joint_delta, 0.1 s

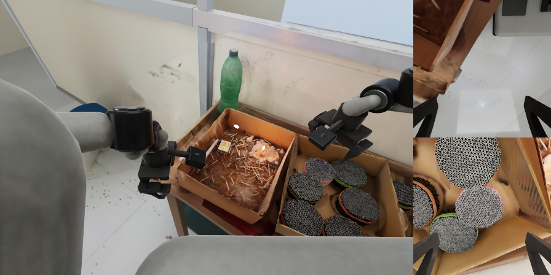R joints -59 76 -66 -113 -16 -5 -69, 431 -270 147, -1 0 -100, 83 55 -1, 89. L joints -54 72 -75 -141 -6 58 -57, 345 173 120, -1 -1 -100, -100 0 1, 89. Torso joints 640. Base. Camera 64 60 572, 69 1 -72, 1 -100 0

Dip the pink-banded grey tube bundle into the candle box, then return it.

R522500486498473508528499
